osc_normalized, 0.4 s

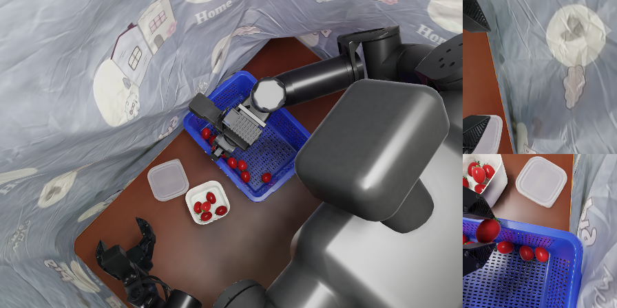R 325 -1 158, 15 14 -98, 11 -99 -12, 31. L 372 342 174, 79 -20 -58, -24 -97 1, 103. Camera 122 172 1273, 15 -16 -98, -73 -68 0

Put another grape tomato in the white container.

[-0.158, 0.248, -0.024, 0.047, 0.038, 0.042, 0.63, 0.000, 0.000, 0.000, 0.000, 0.000, 0.000, -1.00]
